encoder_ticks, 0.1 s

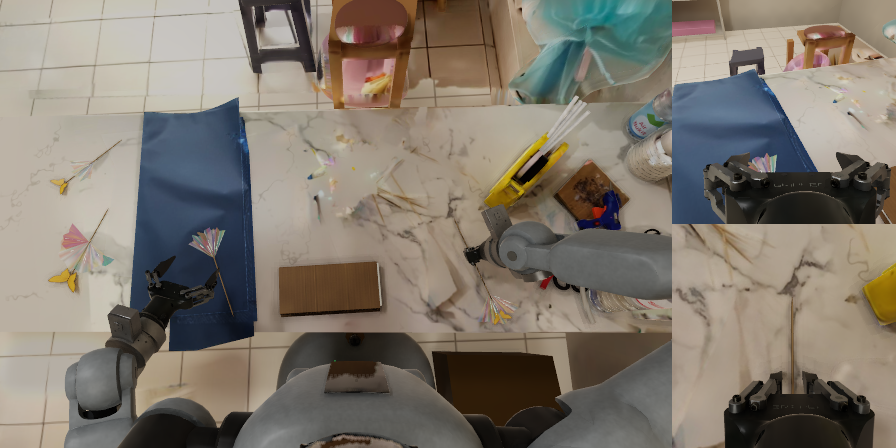R joints 36 34 -123 114 114 -20 27, 340 -288 12, 17 6 -98, 35 -94 0, 23. L joints 130 -72 -74 -136 -27 32 32, 288 340 174, 76 -22 -61, -26 -97 2, 102. Camera 141 4 1055, 25 4 -97, 1 -100 -4
2459,2438,644,3344,3343,1818,2350,23,3526,1224,1207,501,1736,2408,2408,102

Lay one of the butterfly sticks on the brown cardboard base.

2459,2438,645,3343,3344,1817,2348,22,3526,1224,1207,501,1736,2408,2408,102
